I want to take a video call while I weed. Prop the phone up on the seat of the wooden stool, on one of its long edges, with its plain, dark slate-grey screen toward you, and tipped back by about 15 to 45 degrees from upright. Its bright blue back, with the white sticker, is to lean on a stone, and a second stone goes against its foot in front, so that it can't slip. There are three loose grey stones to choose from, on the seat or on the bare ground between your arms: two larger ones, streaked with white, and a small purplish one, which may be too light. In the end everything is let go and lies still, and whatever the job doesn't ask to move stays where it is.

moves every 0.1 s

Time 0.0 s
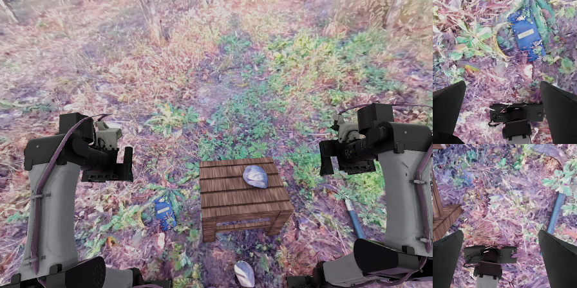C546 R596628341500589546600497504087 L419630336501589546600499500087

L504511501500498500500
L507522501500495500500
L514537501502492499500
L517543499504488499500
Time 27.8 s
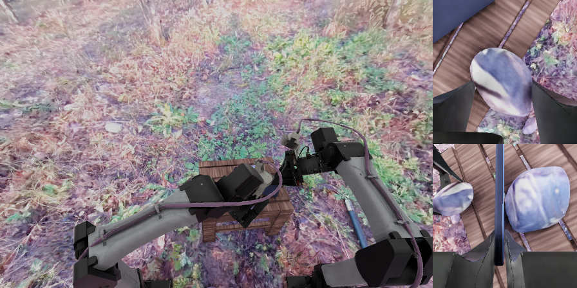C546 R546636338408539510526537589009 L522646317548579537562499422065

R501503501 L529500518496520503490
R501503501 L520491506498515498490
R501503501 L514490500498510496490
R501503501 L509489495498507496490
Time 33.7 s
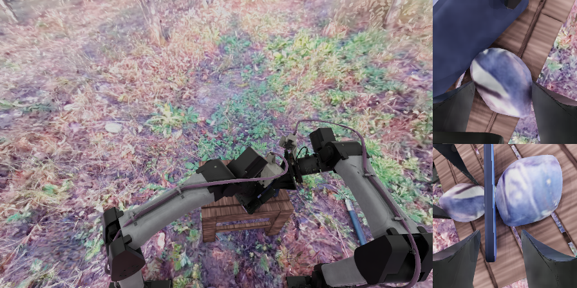C546 R547640339411545511529535589047 L530649326553580526548497412065

R496489497500499505500 L500502502
R497492498 L500501501
R498494499 L498501501
R500495500 L496499500500499501524
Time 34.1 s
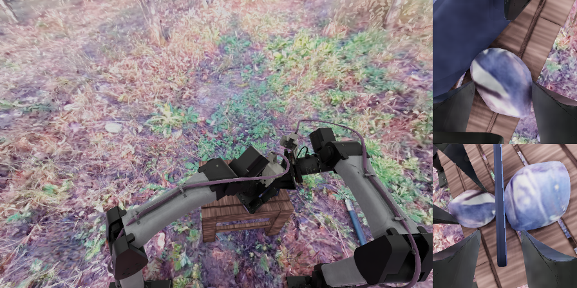C546 R546638338409541510526538589047 L531649326554581525547496412066

R501497500 L495497498501499500524
R501498500 L495497498501499500521
L494494498
L493495497
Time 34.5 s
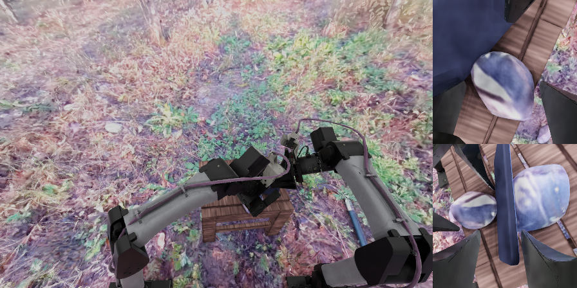C546 R546637338409540510526537589047 L531650326554581525547496412087

L493495497
L493495497
L493495497
L493494498
L494494497
L494494497
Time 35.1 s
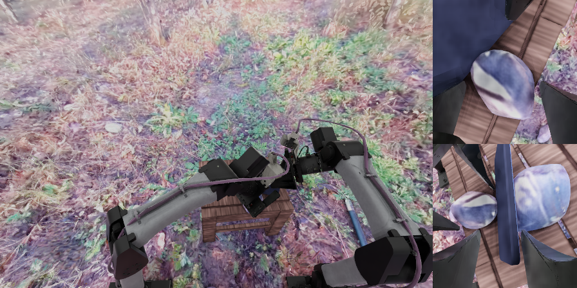C546 R546637338409540510526537589047 L531650326553581525547496412087

L495494498
L497494498
L498495499
L500496500
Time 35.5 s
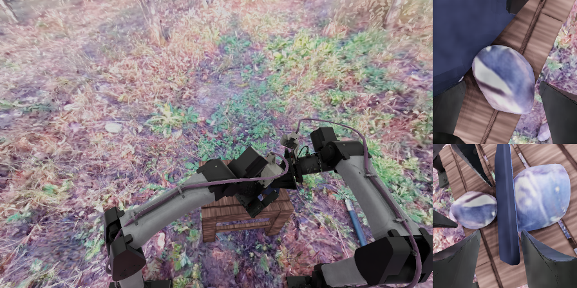C546 R546637338409540510526537589047 L530649326553581525547496412087

L500497500
hold
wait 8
L500495499
L499491498
